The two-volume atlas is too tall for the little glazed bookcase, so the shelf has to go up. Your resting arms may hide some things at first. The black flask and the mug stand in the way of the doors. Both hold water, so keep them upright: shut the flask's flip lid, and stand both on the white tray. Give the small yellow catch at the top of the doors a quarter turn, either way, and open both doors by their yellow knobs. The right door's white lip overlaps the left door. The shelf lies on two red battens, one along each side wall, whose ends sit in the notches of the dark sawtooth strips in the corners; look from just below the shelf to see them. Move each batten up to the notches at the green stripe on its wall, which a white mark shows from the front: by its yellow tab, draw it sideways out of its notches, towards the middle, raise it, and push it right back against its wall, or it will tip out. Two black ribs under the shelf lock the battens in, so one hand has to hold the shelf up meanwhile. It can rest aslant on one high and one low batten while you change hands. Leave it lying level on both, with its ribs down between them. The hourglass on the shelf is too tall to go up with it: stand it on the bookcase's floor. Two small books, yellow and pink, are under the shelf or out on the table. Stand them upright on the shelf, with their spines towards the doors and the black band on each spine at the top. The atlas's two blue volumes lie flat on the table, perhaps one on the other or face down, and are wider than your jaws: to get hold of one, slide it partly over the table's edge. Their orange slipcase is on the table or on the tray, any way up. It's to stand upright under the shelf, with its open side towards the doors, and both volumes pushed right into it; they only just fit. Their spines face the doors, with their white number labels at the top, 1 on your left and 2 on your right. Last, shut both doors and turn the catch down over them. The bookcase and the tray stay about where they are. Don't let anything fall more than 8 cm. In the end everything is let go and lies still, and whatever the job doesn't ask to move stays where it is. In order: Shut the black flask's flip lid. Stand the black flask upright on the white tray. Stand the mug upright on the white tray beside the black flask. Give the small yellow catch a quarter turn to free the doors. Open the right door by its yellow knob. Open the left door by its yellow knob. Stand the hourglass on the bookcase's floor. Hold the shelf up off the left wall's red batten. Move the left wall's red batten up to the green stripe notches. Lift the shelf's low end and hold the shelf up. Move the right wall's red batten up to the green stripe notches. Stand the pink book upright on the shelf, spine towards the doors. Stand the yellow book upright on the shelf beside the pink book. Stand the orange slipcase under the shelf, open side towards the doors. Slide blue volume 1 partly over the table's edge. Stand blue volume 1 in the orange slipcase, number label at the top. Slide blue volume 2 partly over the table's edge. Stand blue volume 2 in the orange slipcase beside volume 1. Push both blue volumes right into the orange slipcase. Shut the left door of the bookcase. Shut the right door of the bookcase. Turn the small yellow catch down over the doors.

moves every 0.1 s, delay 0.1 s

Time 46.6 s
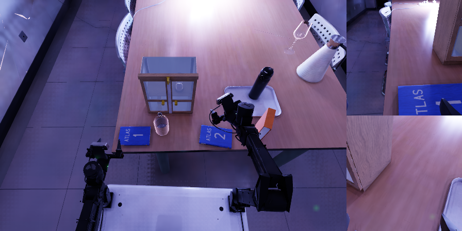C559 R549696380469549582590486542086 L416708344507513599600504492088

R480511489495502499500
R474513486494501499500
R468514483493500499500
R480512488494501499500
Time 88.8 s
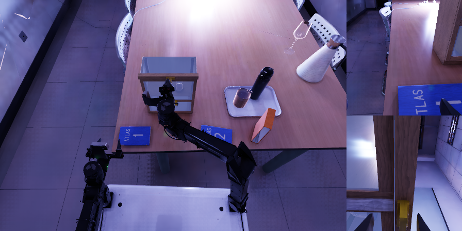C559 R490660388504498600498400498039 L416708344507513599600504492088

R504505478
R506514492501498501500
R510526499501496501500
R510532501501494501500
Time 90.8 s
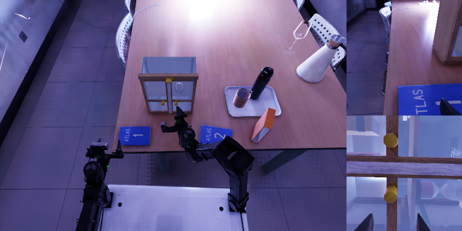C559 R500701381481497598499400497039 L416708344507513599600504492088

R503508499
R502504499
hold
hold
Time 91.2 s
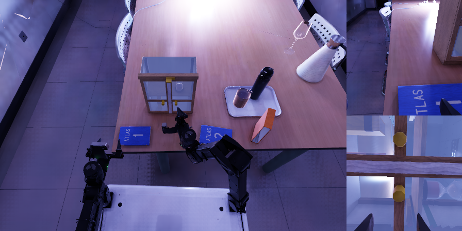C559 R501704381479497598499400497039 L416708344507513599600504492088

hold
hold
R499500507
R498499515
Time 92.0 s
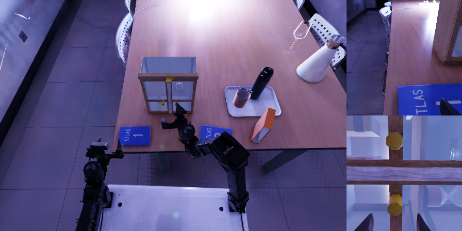C559 R500703387479496598500400496039 L416708344507513599600504492088

R497501509
R498501506
R498501506
R498501507
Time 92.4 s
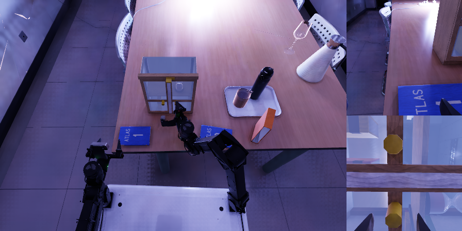C559 R499703391479496598500400496039 L416708344507513599600504492088

R498501508
R498501507
R499501504
R499502501
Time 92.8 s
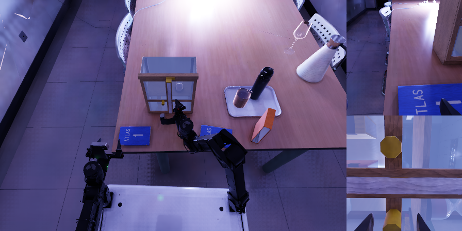C559 R499703393479497598500400496039 L416708344507513599600504492088

R499501500500500499495
R500501500500500500495
R500500501500500500490
R500500500500500500490
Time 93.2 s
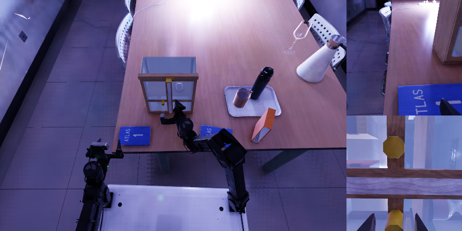C559 R499703393479497598500400497034 L416708344507513599600504492088

R500499500500500500490
R500499500500500500490
R500499500500500500490
R500499500500500500490
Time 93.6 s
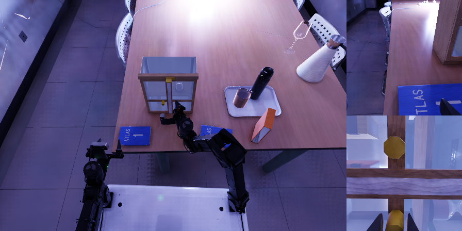C559 R499703393479497598500400497019 L416708344507513599600504492088

R500500500500500500491
R500499500501500500493
R500499500501500500495
R500499500501500500495
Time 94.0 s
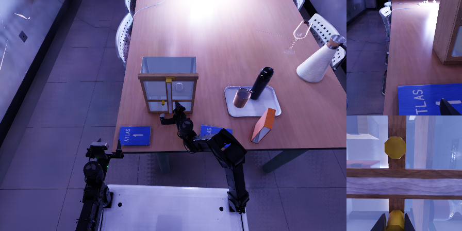C559 R499703393479497598500400497015 L416708344507513599600504492088

R500499500500500500505
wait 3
R501499495500498500500
R502500489500496500500
R507500479500492500500
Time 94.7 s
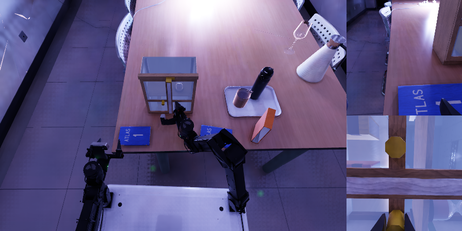C559 R499703392477497597500400497015 L416708344507513599600504492088

R512501472500490500500
R517500470500488500500
R522501470500487500500
R515501482500492500500
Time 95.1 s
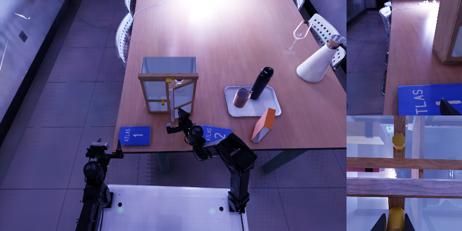C559 R503703381462497593500400497015 L416708344507513599600504492088

R518500486500492500500 L506500504500500495460
R527501484500490500500 L512499508500499491460
R520501488500492500500 L508496507502498492471
R523500492500493500500 L511494510504497488490
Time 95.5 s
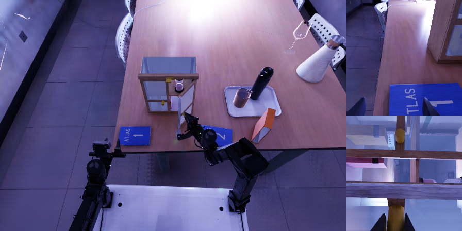C559 R511703375450497586500400496015 L419709346509515598600499491050

R531501493500490500500 L519495515503497482500
R524501495500493500500 L513494511504497486500
R525500500500493500500 L512489511506496484500
R533501503500491500500 L520493514504497481500
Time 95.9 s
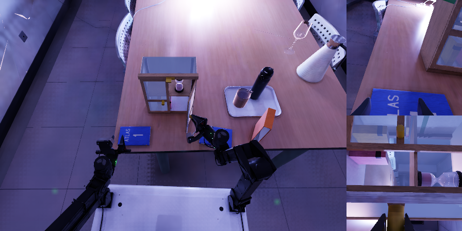C559 R519703372439497579501400496015 L426709350509514599598483493044

R526501503500494500500 L514493511504498486500
R525500508500494500500 L513486512505497484500
R531500513500491500500 L520489515504497481500
R526501511499495500500 L515492511503498485500
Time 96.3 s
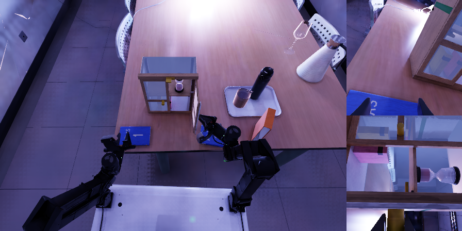C559 R528703373428497569501400496015 L434710354510512599594466495044

R513500507 L515491511504497483500
R505500504 L521492515503497481500
R505501504 L525493517502497478500
R504500504 L525492517503497476500
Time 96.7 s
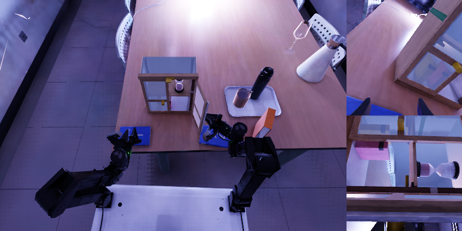C559 R532703374425497567501400497015 L442709359510509599585448497044

R504500504 L525493517502497476500
R504501504 L525493517502497477500
R504501504 L525494517502498477500
R504500504 L525496516501498477500
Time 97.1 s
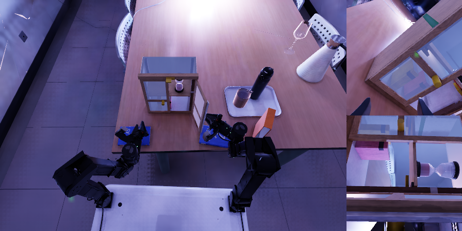C559 R532703374425497567501400497015 L454708365509506599567426498044

R504500504 L525495516501498477500
R504500504 L525496517501498478500
R504500504 L525496517501497478500
R504501504 L525496516501497477500
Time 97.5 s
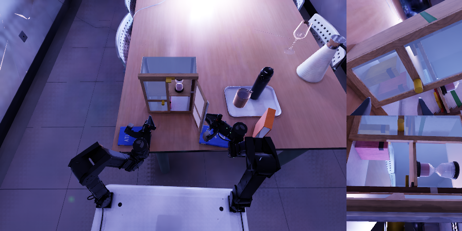C559 R532703374425497567501400497015 L464707371508503600547412499044

R504501504 L514498509501498485500
R504500504 L512499508500499488500
R504501504 L515497510501499487500
R504501504 L517497510501499487500
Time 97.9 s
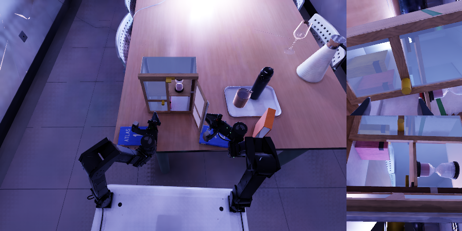C559 R532703374425497566501400497015 L471706376506501600527404499044

R504500504 L509500506500499492500
R504500504 L507499505500499493500
R504500504 L508500505499499493500
R504501504 L509500505499499494500
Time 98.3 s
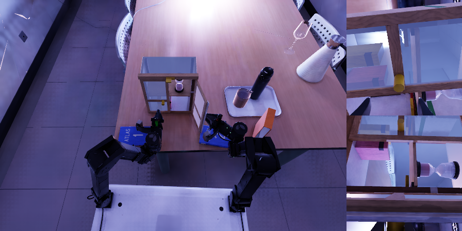C559 R532703374425497566501400497015 L477705379505499600514401499044

R504501504 L507500504500499495500
R504500503 L506500504500500495500
R504500503 L506499504500500495500
R504501504 L507498504500500494500
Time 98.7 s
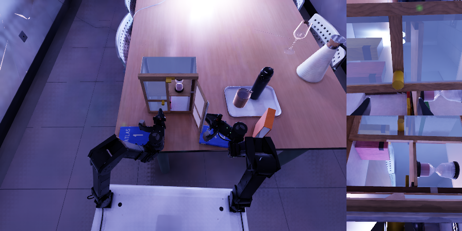C559 R532703374425497566501400497015 L480705380505499600506400499044

R504501504 L505500503499500496500
R504500503 L503500501
R504500503 L501500501
R504501504
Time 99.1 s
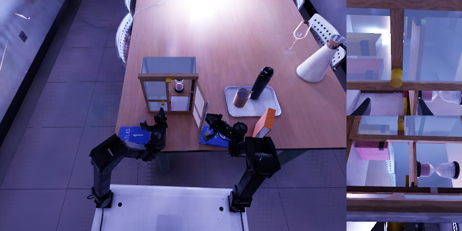C559 R532703374425497566501400497015 L482705381505499600502400499044

R504501504
R504500503
R504500503
R504501504
R504501504
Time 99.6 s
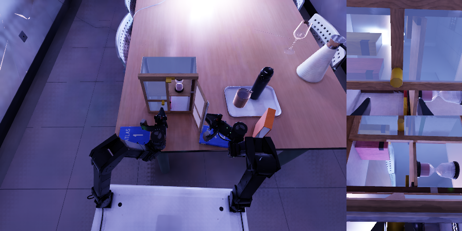C559 R532703374425497566501400497015 L482705381505500600502400500044

R504500503
R504500503
R504501504
R504500504
R504500503
R504501503
R504501504
R504500503
R504500503
R504501504
R504501504
R504500503
R503500503
R503501503
R504501504
R504500504
R504500503
R504501503500503500523
R504501503500503500523
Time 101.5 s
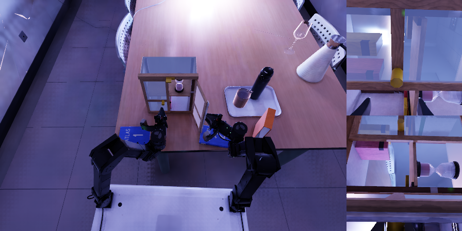C559 R533703375426497568501400497019 L482705381505500600502400500044

R499500499500499500514
R496501497
R496501497
R495501496
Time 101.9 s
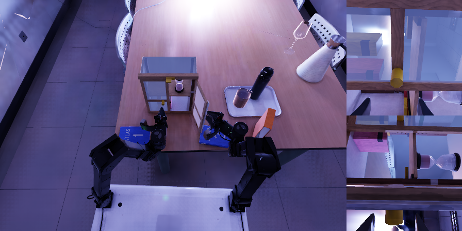C559 R535703376429497570502400497036 L482705381505500600502400500044

R495502496
R496502496
R496502496
R495502496
R495502496
R495502496
R496502496
R496502496
R497502497
R497502497
R496502497
R496502497
R497502497
R497501497
R497501497
R497502497
R497502497
R497501497
R497501497
R496502497
R496502497
R497501497
R497501497
R497502497
R497502497
R497501497
R497501497 L500500507
R497502497 L500500514
R496502497 L500501518
R496501497 L502504516
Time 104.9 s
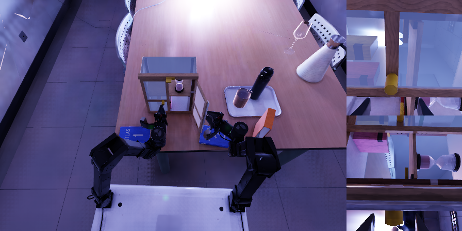C559 R534703376428497570502400497036 L481704385503499600501400499044

R497501497 L502504514
R497502497 L502504511
R497502497 L501504509
R497501497 L501504506
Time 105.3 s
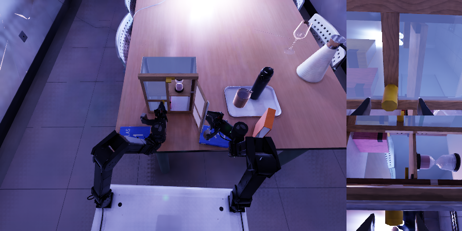C559 R534703376428497570502400497036 L482704390504499600501400499044

R497501497 L502504506
R497502497 L502504508
R497501497 L501504508
R496501497 L501504506
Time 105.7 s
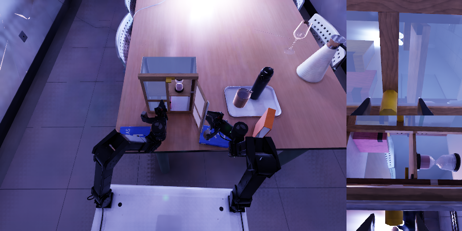C559 R534703376428497570502400497036 L482704392504499600501400499044

R496502497 L502504503
R497502497 L502504502
R497501497 L501504501500501501495
R497501497 L501503501500501501495
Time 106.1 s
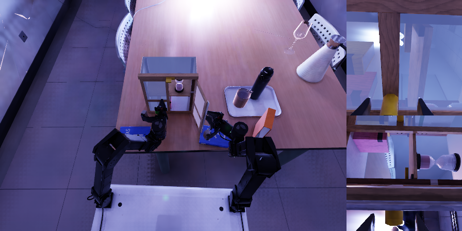C559 R534703376428497570502400497036 L482704393504500600501400499043

R497502497 L501503501500501501490
R497502497 L501502500500501501490
R497501497 L501503500500501501490
R497501497 L501503500500501501490
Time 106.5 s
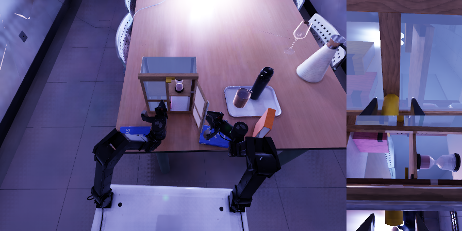C559 R534703376428497570502400497036 L482704394504500600502400499030

R497501497 L501502500500501501490
R497502497 L500503500500501501490
R496502497 L500502501500500500490
R497501498 L501501501501500500492
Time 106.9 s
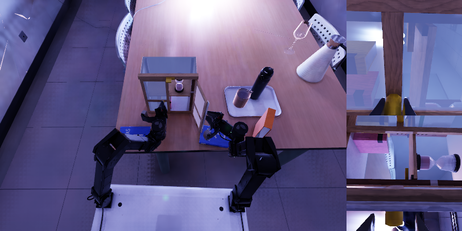C559 R534703376428497569502400497036 L482705393505500600502400500016

R498501498 L501500501501500500493
R498501498 L501500500501501500495
R498501498 L501500500500501500495
R498501498 L501500500500500500505
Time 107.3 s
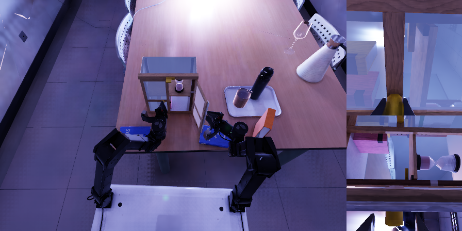C559 R534703376428497569502400497037 L482705394504500600502400500015

R498501498 L500500500
R498501498
R499501499
hold
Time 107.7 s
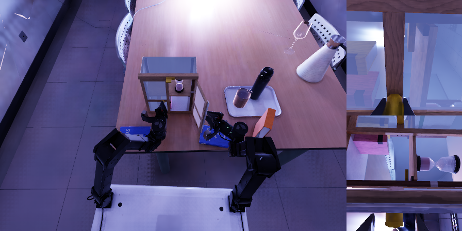C559 R534703376428497569502400497037 L482705394504500600502400500015

hold
R506501494 L499500495500503500500
R513501488 L498500490500504500500
R521496481497502503500 L494501479500508500500
R526490477495504507500 L488501471501510500500
R516492485496503505500 L492501481501507500500
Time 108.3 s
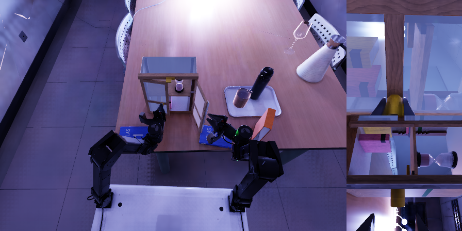C559 R540703370429497570504400500037 L480705388513500599502400500015

R509491490493503508500 L488501482501508500500
R509489491489506511500 L481501475500511500500
R508492495491505509500 L486501482500508500500
R509493496490506510500 L483501486500508500500
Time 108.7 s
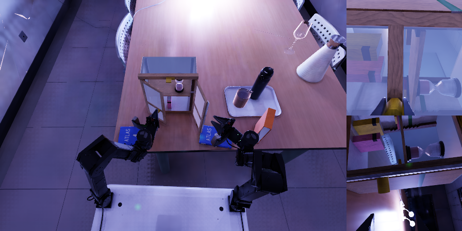C559 R543698365432496573514401507037 L475705380525500597502400499015

R511491493487507512500 L475501483500512500500
R508493495490505509500 L481501487500508500500
R508495495489506509500 L480500491501509500500
R511492493487507512500 L471501491501511500500
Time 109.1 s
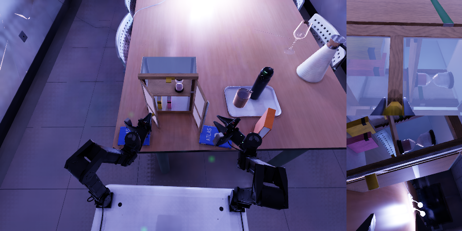C559 R546695362437497578526405517037 L467705375536500593502400499015

R509494496490506509500 L478501493500508500500
R508495496489506510500 L478500498500509500500
R510492493487507512500 L471501501500512500500
R508494495490506509500 L477501501500508500500
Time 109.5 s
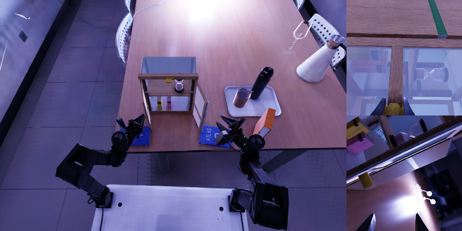C559 R548691360443499582537411525037 L459705374547500588502400499015

R509496495488506510500 L477500505500508500500
R511491494487507512500 L471500509501511500500
R508492496491505509500 L476500508501507500500
R508494495489506510500 L489500503
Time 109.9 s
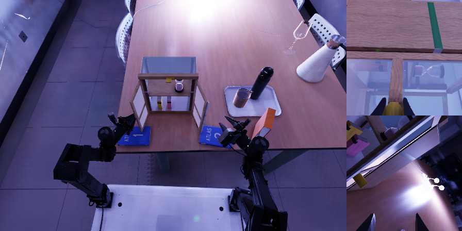C559 R551687356449502586552421533037 L448705376560500580502400499015

R511491493487507512500 L496500500
R513487491486509514500 L496500500
R512489491484509515500 L496500500
R512490490483508515500 L496500500
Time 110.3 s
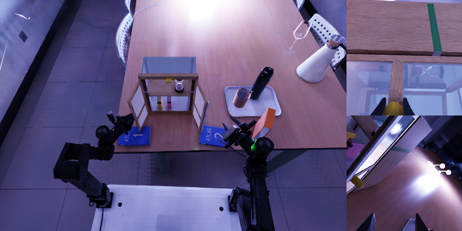C559 R554683353455506589564432537037 L447705377561500579502400499015

R512490490484508515500 L496500500
R511490489484508515500 L496500500
R511489490484508515500 L496500500
R511489490484508515500 L496500500
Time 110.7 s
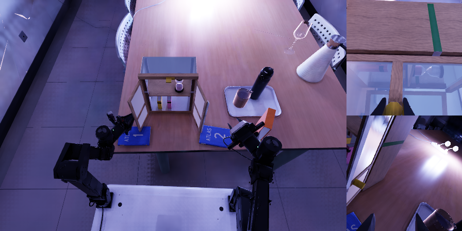C559 R558677349463515591578453540037 L447705377561500579502400499015

R511490489484508515500 L496500500
R509491489485507514500 L496500500
R507492490488506512500 L496500500
R505494492490504510500 L496500500
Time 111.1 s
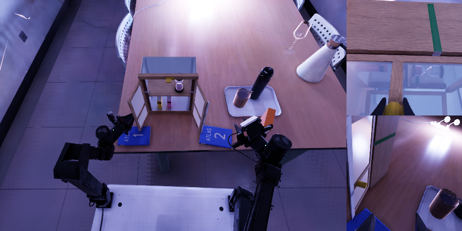C559 R563671345470526592590476536037 L447705377561500579502400499015

R502498495494502506500 L496500500
R501498496495501505500 L496500500
R502496496495502505500 L496500500
R503494496495502506500 L496500500
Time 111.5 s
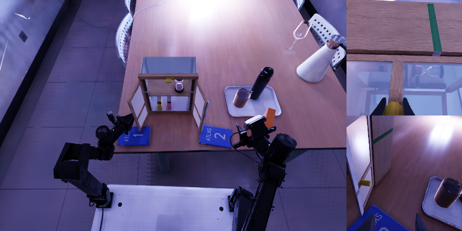C559 R564670343471531591593486534037 L447705377561500579502400499015

R503495496494502506500 L496500500
R503495495494502506500 L496500500
R501496496496502505500 L496500500
R499499498498500503500 L496500500
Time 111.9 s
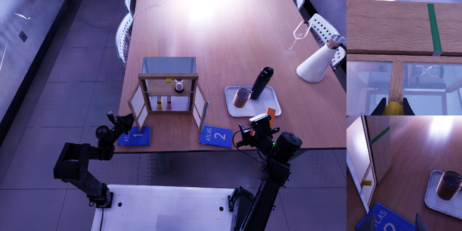C559 R566667341473535590595495531037 L447705377561500579502400499015

L496500500
L496500500
L496500500
L496500500
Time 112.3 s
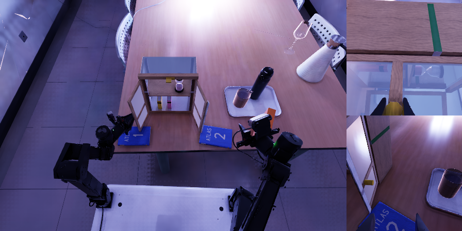C559 R566667341472536589595497531037 L447705377561500579502400499015

L496500500
L496500500
L496500500
L496500500501499500523
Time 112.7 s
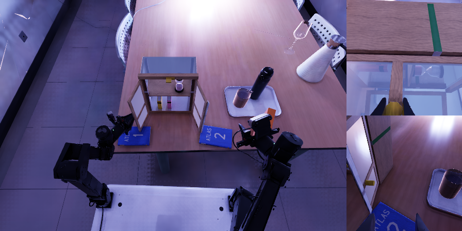C559 R565667341472536589595498531037 L447705377561500579502400499015

L496500500501499500523
L499500500500499500514
hold
hold
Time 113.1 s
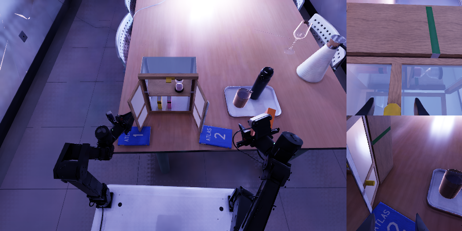C559 R565667341472536589595498531037 L446705377560500580502400499037

L500502499
hold
hold
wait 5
R491493506498502501525 L495500493
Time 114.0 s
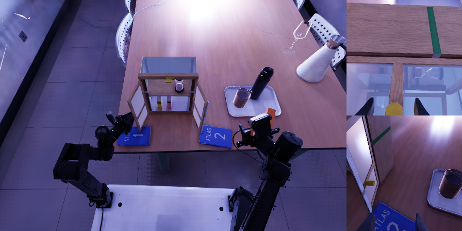C559 R565667341472536589595498531037 L446705377560500580502400499038

R482485511496505502525 L490500486
R479481515496509503514 L487496481502501503500
R479482517496511504500 L487493480503502506500
R479482518496512504500 L487495480502502508500
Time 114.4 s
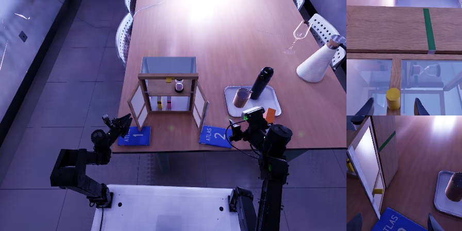C559 R557661345473539588596501529061 L442704372559500580503400497038

R490488512498509502500 L492500487500501506500
R489490511499510502500 L496499491501501508500
R479488514499512503500 L495495492502501511500
R474484516500514504500 L494493492503502513500
